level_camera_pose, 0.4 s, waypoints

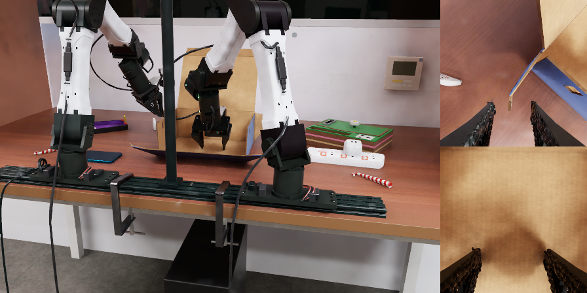R -18 350 1093, 7 91 40, 99 0 -16, 60. L -202 277 1220, 42 88 23, 51 -2 -86, 34. Camera 367, 0 31 95, 100 -1 0
R495587523507591540599500484060 L449569555542588523551498414034

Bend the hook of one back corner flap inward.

R497589523509592538598498483060 L449570555542588522550498413000
